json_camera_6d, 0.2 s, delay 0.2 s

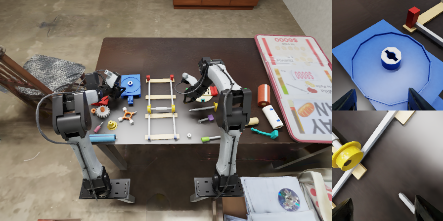R 120 -60 914, -44 50 75, 64 -41 65, 61. L -257 -135 978, 49 -30 82, 81 51 -29, 51. Camera 843, 2 -51 -86
{"right": {"position": [0.120, -0.060, 0.914], "rotation": [-0.637, -0.758, 0.140, 0.635, -0.414, 0.652], "gripper": 0.061}, "left": {"position": [-0.257, -0.135, 0.978], "rotation": [0.328, -0.803, -0.498, 0.807, 0.512, -0.295], "gripper": 0.051}}

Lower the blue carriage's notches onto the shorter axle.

{"right": {"position": [0.200, -0.061, 0.894], "rotation": [-0.054, -0.904, 0.425, 0.801, 0.215, 0.559], "gripper": 0.062}, "left": {"position": [-0.247, -0.137, 0.977], "rotation": [0.333, -0.768, -0.547, 0.775, 0.553, -0.305], "gripper": 0.050}}
